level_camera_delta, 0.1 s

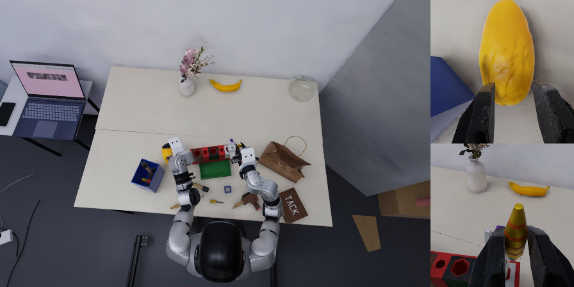R 103 864 319, -25 25 93, 97 0 26, 15. L -184 1037 333, -43 84 32, 85 26 45, 27. Camera 1124, 1 93 35, 100 -1 0

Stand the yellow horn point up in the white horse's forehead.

R489501501498501499485 L500500500500500500501
